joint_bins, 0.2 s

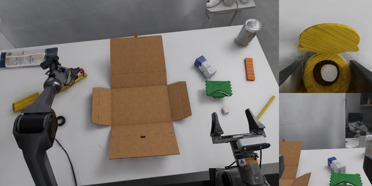R joints 15 -1 -1 4 6 -2, 188 -299 233, 100 0 4, 0 -100 -6, 105. L joints -4 126 -92 22 39 -49, 518 313 25, 41 23 -88, 48 -88 0, 58. Camera -2 3 875, 43 -3 -90, -12 -99 -3

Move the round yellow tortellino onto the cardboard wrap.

128 128 128 128 128 128 255 128 123 124 124 136 133 40
